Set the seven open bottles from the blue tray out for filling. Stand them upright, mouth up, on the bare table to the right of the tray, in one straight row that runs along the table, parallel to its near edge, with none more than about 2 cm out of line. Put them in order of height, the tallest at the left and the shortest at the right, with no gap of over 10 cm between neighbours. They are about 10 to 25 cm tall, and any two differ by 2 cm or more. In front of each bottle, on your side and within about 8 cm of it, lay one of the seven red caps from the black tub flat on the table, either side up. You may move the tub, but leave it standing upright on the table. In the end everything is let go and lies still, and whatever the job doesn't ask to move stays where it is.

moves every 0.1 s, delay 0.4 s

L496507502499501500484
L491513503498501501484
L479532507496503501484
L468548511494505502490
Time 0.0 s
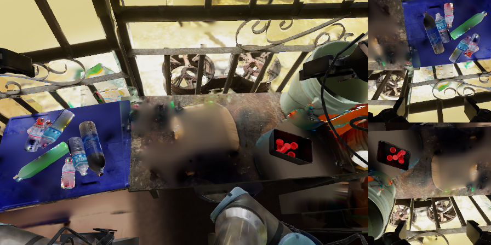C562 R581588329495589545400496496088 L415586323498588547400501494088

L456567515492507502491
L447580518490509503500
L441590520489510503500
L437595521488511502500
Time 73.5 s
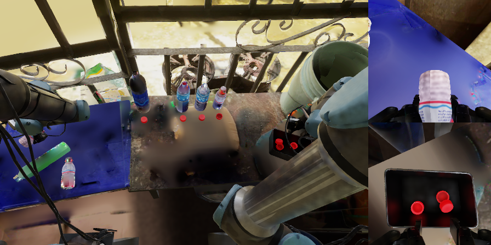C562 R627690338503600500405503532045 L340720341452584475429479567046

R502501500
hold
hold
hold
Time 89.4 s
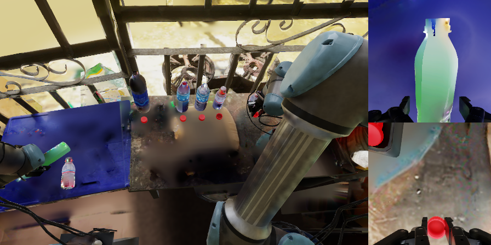C562 R598712374500600500400500507028 L365718315528592526433500574075

R500500500501500500517 L500500500500500500460
R500500500500500500517 L500500500500500500460
R500499501500500500517
R500499501500500500517 L499500500500500500460
L499500500500500500460
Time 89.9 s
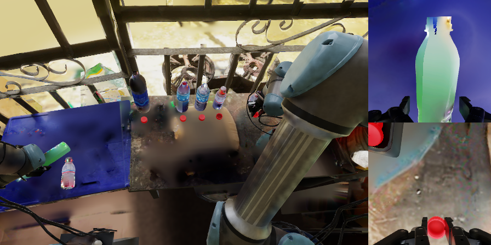C562 R598712373500600500400500507028 L365718315528592525433500574075

L499497498500500500460
L499497498500500500460
L499497498500500500460
L499497498
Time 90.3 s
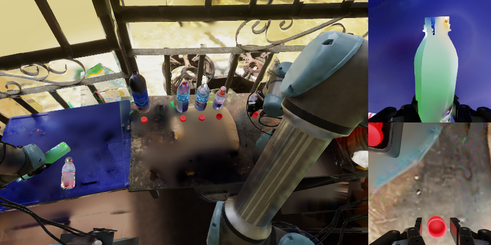C562 R598713373500600500400500507045 L365718315528592525433500574049

L499498499
hold
hold
hold
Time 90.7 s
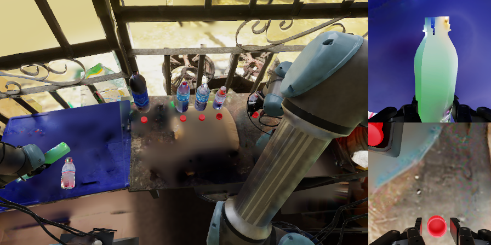C562 R598712374500600500400500507045 L365717315529592525433500575048

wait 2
R500495500 L500495500
R500490499 L500489500
R502478491500498500500 L504474502501502501490
R505467483500496500500 L507461503502503501490
R513456464500491500500 L522449510506509504490
R520448448500488500500 L536442517511514506490
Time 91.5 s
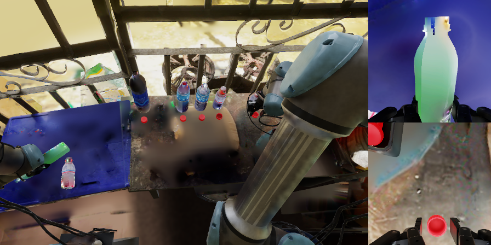C562 R598712374500600500400500507045 L365717315529592525433500574048

R530446432500483500500 L557441526517522510490
R537446421500480500500 L574442534522528514490
R543457421499478500500 L586445539525533517490
R547469424499476500500 L594447542527535520490
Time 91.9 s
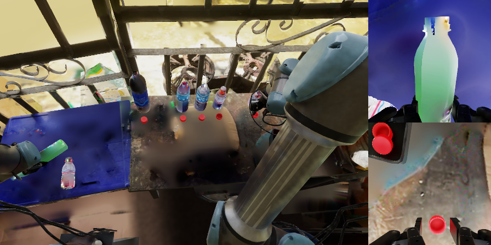C562 R599705370500600500400500504045 L367708316528592527435498576048

R542487439499479500500 L599451542529537524490
R536501453499482500500 L603455542530539526490
R525509469500488500500 L606462540531540531490
R516511482500492500500 L609467538532542534490
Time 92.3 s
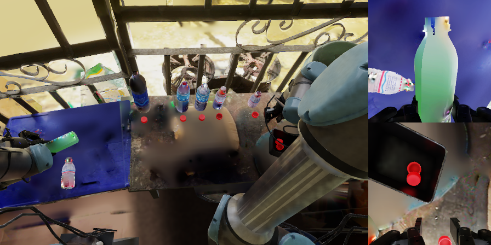C562 R607692353500600501401500488045 L383694323525590536454478586048

R509509490500496500500 L611472536532542538490
R504507494 L612475534532541540490
R502505496 L612477535532540543490
R501504497 L612479536531539546490
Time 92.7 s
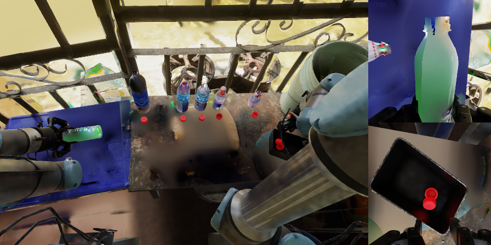C562 R616690341500600500404500473045 L407684333520584550491451586048

R500503498 L610483542531537549490
R500502499 L607486547530536552490
R500502499 L604491556529533556490
L601496562528531559490
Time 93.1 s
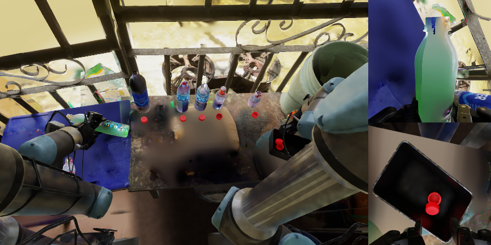C562 R617691339501600500404501471045 L433678341514574566538435566048

L593502567526527558490
L585507570523524556490
L567515568518518546490
L551522566514513537490
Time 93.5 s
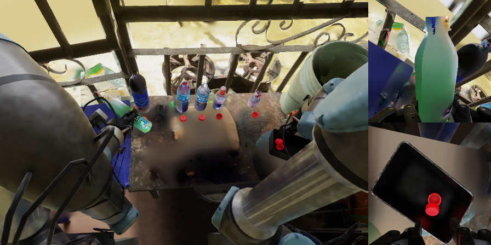C562 R617692339500600500404500471045 L459675353508559580579447531048

L532526557509508525490
L517529548506504515490
L507524534503502508490
L502520522502501504490
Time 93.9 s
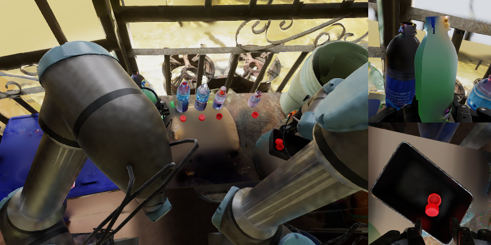C562 R617692339500600500404500471045 L480676369502544590599485505048

L501513513
L500508507
L500505503
L500503501
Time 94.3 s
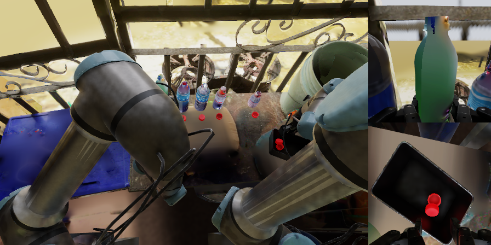C562 R617692339500600500404500471045 L486682381500538593600501499048

L501502500
hold
hold
hold
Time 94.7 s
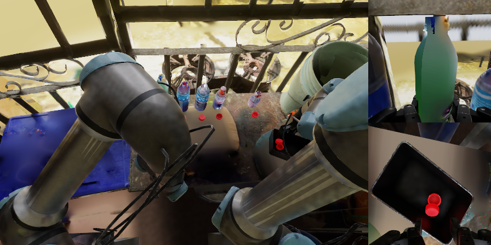C562 R617692339500600500404500471045 L486684383500537593600502499048

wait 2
R501502498503503502495 L500502500
R503504496505506505495 L500505500
R506512493510512509495 L500510500
R508519491514517513490 L500513501
R507528492514518513500 L500513501
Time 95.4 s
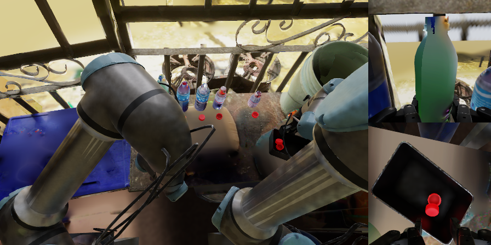C562 R617692339500600500404500471045 L486685383500537593600502499048

R506536493514518514500 L500511501
R502537496510513510500 L500507500
R500536499507509507504 L500504500
R498528501504505504505 L499502500
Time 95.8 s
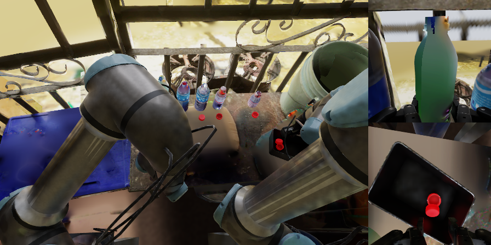C562 R618694338494600508402496479040 L486686383500537593600502499048

R498521501502503502505
R498514501501501501505
R499509500
R499505499
